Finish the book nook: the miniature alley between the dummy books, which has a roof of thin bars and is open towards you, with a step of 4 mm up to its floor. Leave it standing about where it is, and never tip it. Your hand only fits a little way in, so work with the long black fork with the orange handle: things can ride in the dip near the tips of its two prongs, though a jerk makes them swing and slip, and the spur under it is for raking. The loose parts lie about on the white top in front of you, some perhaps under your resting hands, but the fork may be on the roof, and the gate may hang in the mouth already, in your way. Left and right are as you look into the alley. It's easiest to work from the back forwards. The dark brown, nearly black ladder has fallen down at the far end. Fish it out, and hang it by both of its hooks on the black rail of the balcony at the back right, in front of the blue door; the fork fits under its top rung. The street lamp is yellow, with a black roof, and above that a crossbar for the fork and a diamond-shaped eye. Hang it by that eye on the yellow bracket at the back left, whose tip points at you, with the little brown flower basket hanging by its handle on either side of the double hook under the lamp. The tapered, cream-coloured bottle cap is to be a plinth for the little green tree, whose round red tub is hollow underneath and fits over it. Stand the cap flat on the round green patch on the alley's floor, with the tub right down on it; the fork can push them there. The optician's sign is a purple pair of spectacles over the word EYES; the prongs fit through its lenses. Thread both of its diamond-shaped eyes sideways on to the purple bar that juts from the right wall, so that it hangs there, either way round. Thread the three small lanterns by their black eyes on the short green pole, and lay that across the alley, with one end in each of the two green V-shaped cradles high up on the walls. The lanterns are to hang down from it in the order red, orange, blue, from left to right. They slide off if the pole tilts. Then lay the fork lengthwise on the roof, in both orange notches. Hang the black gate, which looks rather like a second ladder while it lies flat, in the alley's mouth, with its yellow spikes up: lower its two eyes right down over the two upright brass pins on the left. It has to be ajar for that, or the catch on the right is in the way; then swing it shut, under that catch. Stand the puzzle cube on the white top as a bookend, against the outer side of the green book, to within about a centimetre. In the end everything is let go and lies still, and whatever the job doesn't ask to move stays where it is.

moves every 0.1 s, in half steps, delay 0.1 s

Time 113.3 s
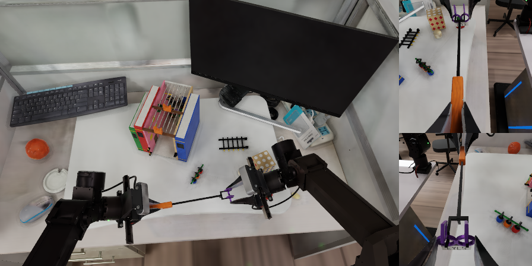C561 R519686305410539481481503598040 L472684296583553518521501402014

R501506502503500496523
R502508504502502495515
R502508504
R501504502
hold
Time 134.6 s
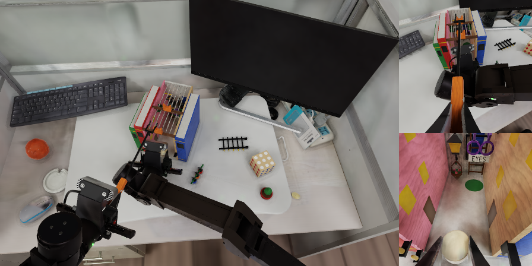C561 R469704350518540590598501480029 L453652296525552582595502470014

R498536510
R496530500
R494524496
R493518499
R495518498
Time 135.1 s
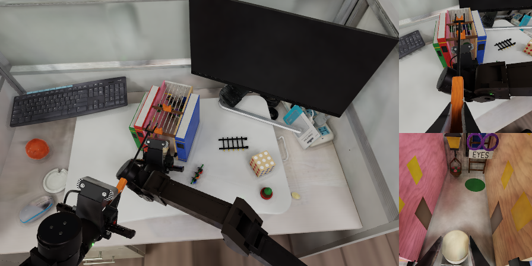C561 R470707353517541590598501480029 L453652296525552582595502470014

R495518498496498500515
R495518498496498500515
R496514497497498499511
R497508499
R497504499
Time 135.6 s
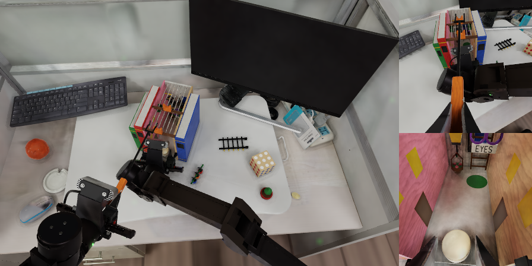C561 R469709353517542589598501481042 L453652296525552582595502470014

hold
hold
R497496481501502502500
R495492462
R505478433499506503500
R517456416502512504500
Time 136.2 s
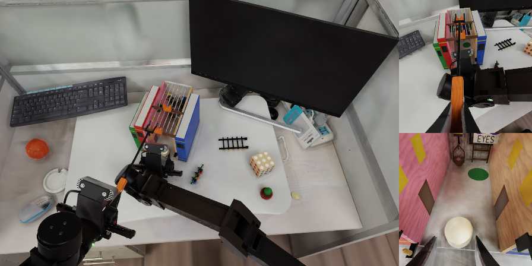C561 R468710348516544588598501482042 L453652296525552582595502470014

R567434429505524506506
R614430446506532504506
R643436461507538501516
R648444461507538501513
R648462456506536499507
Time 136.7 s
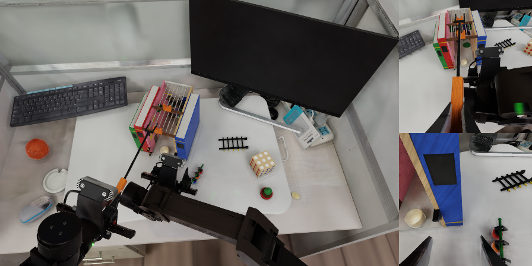C561 R490697331533544583592503461059 L453652296525552582595502470014

R646468452506536499500
R647480454506536499500
R647490454504536500500
R642508454504534498500
R642520452502534499500
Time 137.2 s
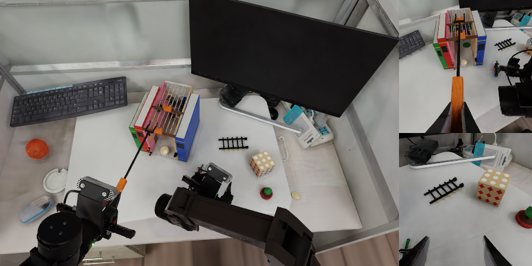C561 R520694321553542574580505440059 L453652296525552582595502470014

R630532456499530498500
R618536459500528500500
R586532471498520496500
R559524480496512496500
R531510491497504495500
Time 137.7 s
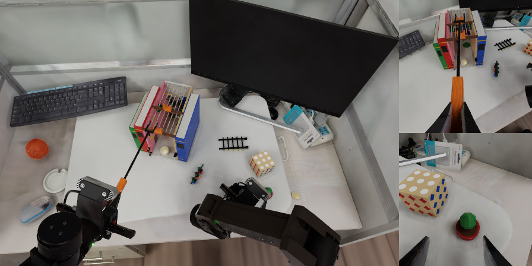C561 R547702312568542560565503424059 L453652296525552582595502470014

R515500495
R508496498
R508496498
R508494498
R508494498
R506494499
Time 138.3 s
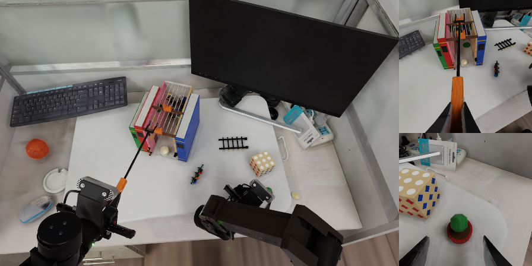C561 R548703311568542560565503424059 L453652296525552582595502470014

R504496500
hold
hold
hold
hold
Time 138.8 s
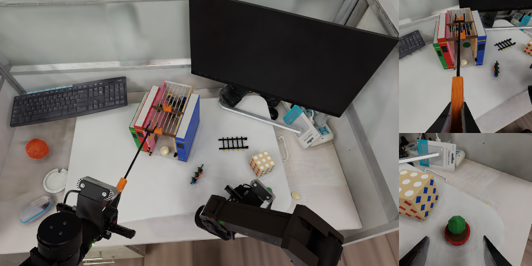C561 R549703311569542559565501424059 L453652296525552582595502470014

hold
hold
R505510506
R508522512
R512536519498498501500
R512544525
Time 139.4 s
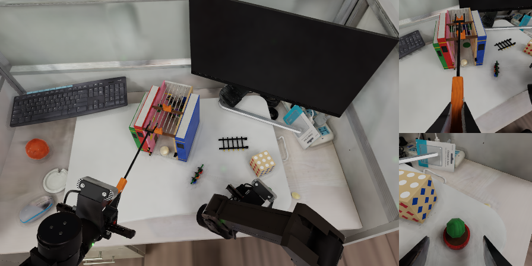C561 R551705313569541559565501424059 L453652296525552582595502470014

R514540520
R514532515501500502500
R506518508
R500508504
R496504502502498499467
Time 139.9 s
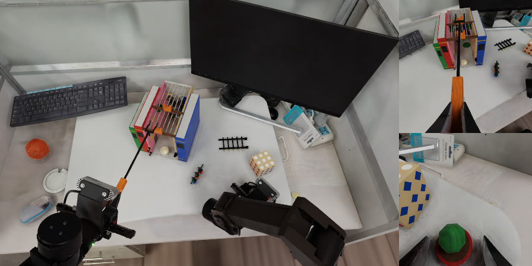C561 R554711315569542559564502424059 L453652296525552582595502470014

R498504501500498500467
R496504502500500500479
R496504502500500500490
R497504499500500500490
R499504498498500501490
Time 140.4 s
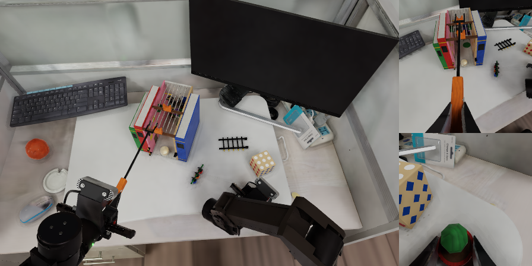C561 R554711316569541560565501424037 L453652296525552582595502470014

R499486498
R500466496497500499490
R465446493499494498490
R431438487499488498490
R395452490497478499490
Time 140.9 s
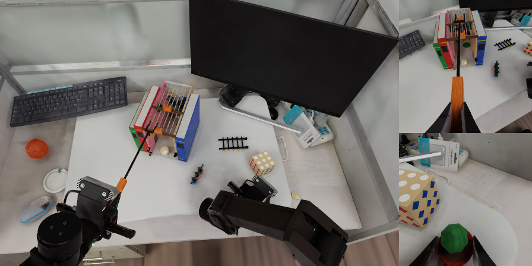C561 R549704315567541562568501426037 L453652296525552582595502470014

R378466493496474497490
R368478503496470496490
R365480511496468496490
R365484524496468493490
R362486532498466492490
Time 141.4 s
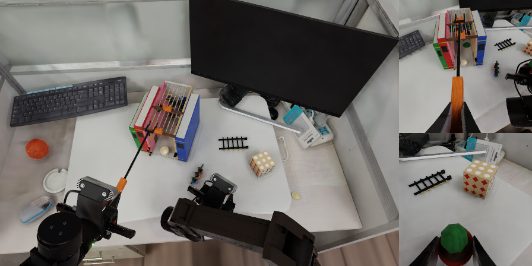C561 R518698316551543575582501443037 L453652296525552582595502470014

R364492540501464493490
R363494548501464493490
R363498557502466495490
R367500561504468496490
R381504566504470496490
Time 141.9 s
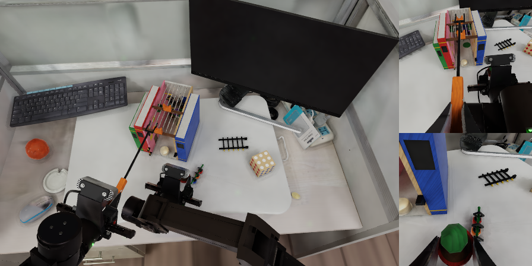C561 R482699328529543586595497470037 L453652296525552582595502470014

R392506567503472496490
R425506552504484503490
R453508536504492512490
R478502518501498511490
R487494509502500508490
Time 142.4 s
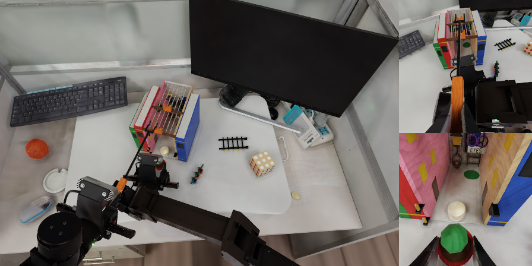C561 R467703338518541589598498481037 L453652296525552582595502470014

R493494504
R496494502
R498494501
R496492502
R496492502
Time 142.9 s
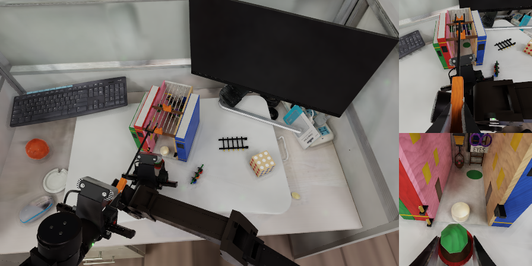C561 R466703339518541589598499481037 L453652296525552582595502470014

R498492501
hold
hold
hold
hold
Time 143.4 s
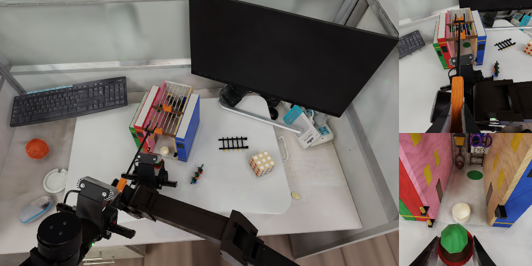C561 R466703339517541589598500481037 L453652296525552582595502470014

R503496519
R506496535500498500490
R511496550
R517496561
R512500556
R508504547
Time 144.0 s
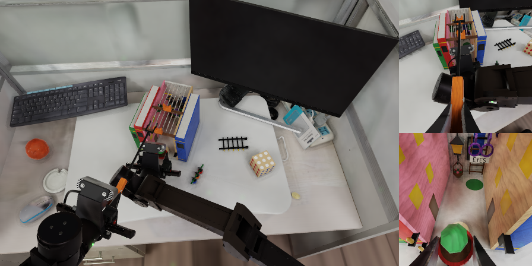C561 R469702350518541589598500480037 L453652296525552582595502470014

R501514524
R500530509498498501490
R500528500
R498516501
R499506503
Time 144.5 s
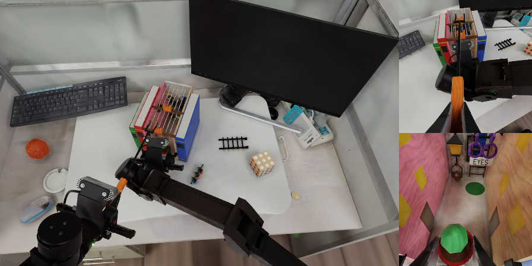C561 R470704352517541590598501481037 L453652296525552582595502470014

R499504503
R498506501
R498506501
R498504501
R498504501
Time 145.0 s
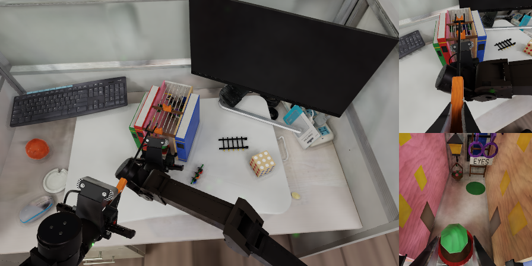C561 R470704353516541590598501481037 L453652296525552582595502470014

hold
R500504500
hold
hold
hold
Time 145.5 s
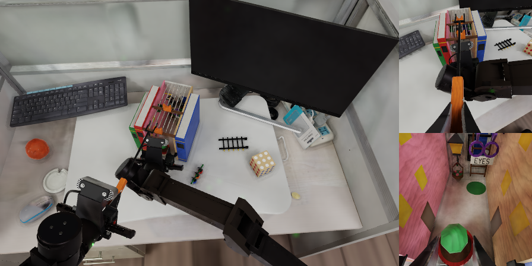C561 R469704353516542590598501481037 L453652296525552582595502470014

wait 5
R500504500
R500510500
R500514500
R500516500
R500510500
R500504500
R502504499501500497514
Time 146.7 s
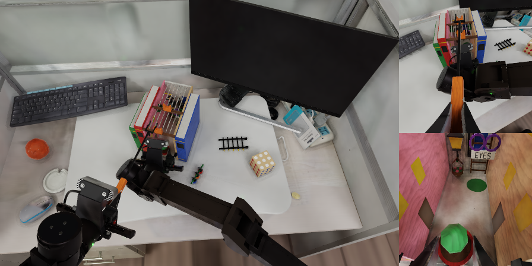C561 R469706353516541590598502481037 L453652296525552582595502470014

R502504499499500498511
R502502499499500498507
hold
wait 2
R502498486
R500496473500504500500
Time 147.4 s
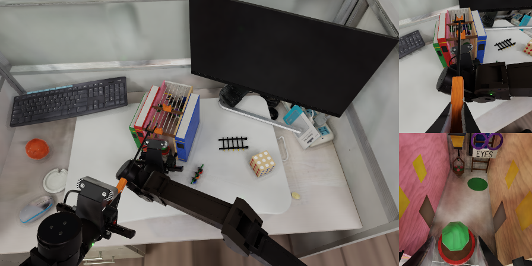C561 R469707352516542589598501482047 L453652296525552582595502470014

R496486451
R490470438504504504500
R518458424499508507500
R553448418496514511500
R594450433484522512500
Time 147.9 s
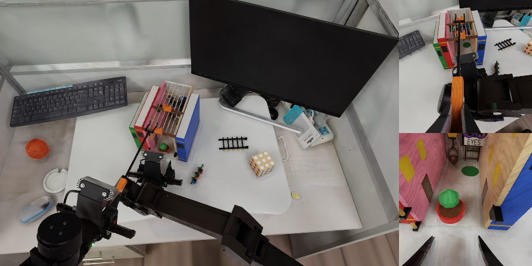C561 R473704337520545587597500478047 L453652296525552582595502470014

R615462448472524516500
R612482469455518518500
R599494484447514519500
R587500495444512523500 L498512496494500501490
R582502495444510523500 L496526493488500504490
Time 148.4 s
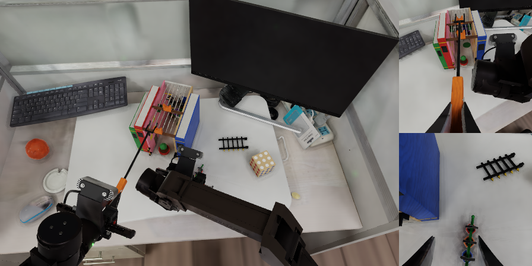C561 R499698331525572564592502461047 L453652296525552582595502470014

R579504492442508522500 L495552485479500508490
R577502489442508522500 L492572479471500510490
R565500492455508518500 L491586478465500511490
R551496499470508515500 L492588479463500511490
R521494498485504510500 L494590483463500511490
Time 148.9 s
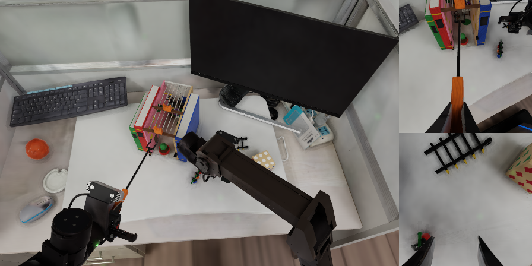C561 R517699332518593531587500450047 L451667292520570569595503470014

R503494496494500505500 L493592486463500511490
R490494494 L501580506471500510490
R493496495 L509568527479500508490
R493496495 L513546540490500503490
R493498495 L513532540
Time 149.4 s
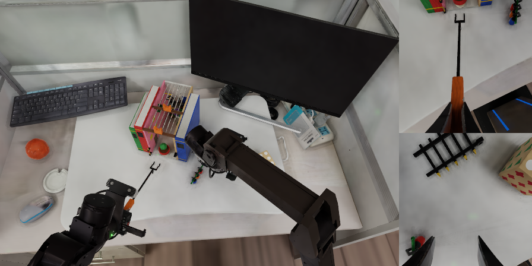C561 R518699332517594528586500450047 L451685296513584552595503470014

R496498496 L510514524
L504506509
hold
hold
L501504497
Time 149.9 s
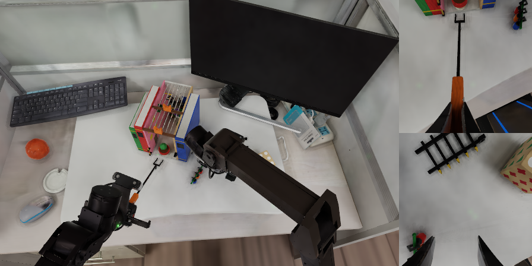C561 R517698331516595528587500450047 L453686299514584553595503470014

L501504497
hold
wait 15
L503500510
L505500520
L506500526
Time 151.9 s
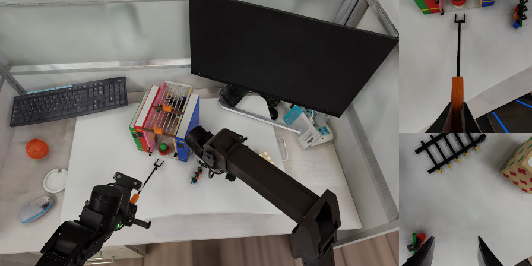C561 R517698331516595528587500450047 L453687299514584552595503470014

L508496530
L506496526
L505496520
L506496521
L509494527
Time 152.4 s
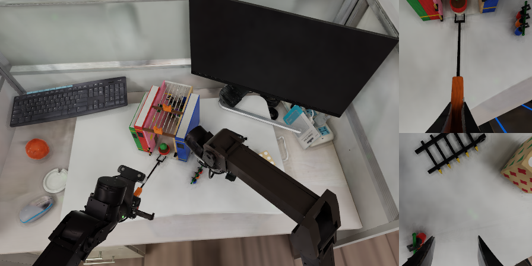C561 R517698331516595528587500450047 L455688304514585551595503470014

L514494533
L515494535
L515494535
L515494535
L515494535
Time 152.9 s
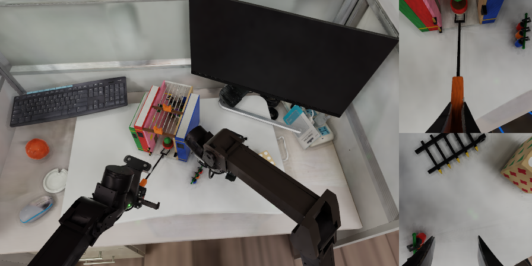C561 R517698331516595528587500450047 L458688312514585551595503469014

L513494536
L513494536
L513496536
L515496535
L515494535
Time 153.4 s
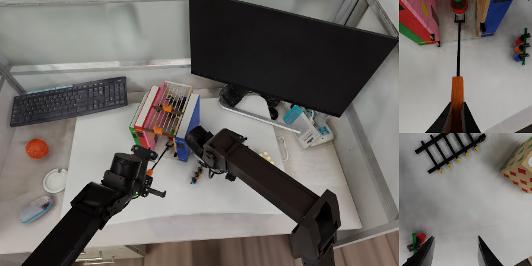C561 R517698331516595528587500450047 L461688318515585551595503469014

L513494536
L512494534
L513494536
L513494536
L511494535
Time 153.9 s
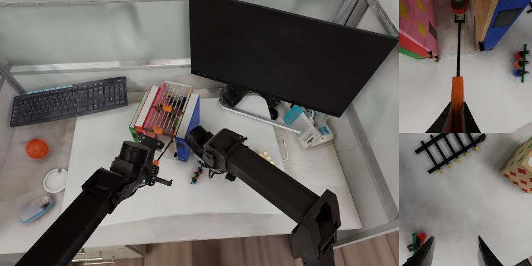C561 R517698331516595528587500450047 L465688326515585551595502469014

L511494532
L509496527
L505496520
L502496513
L499494507
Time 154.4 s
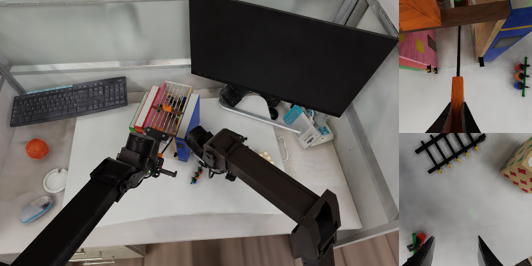C561 R517698331516595528587500450047 L467688331515585551595502469014

L495496498
L494496492
L490496480
L488494475
L488494475
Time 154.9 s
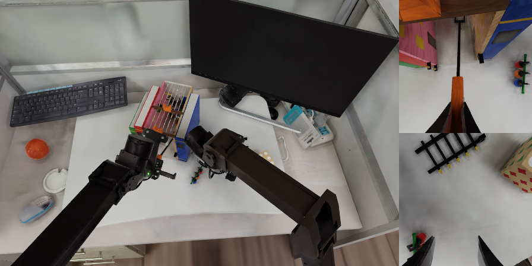C561 R517698331516595528587500450047 L466688329515585551595502469014

L488494477
L490496467508490498490
L491496455517484494490
L483494426527484491490
L474490401533484490490
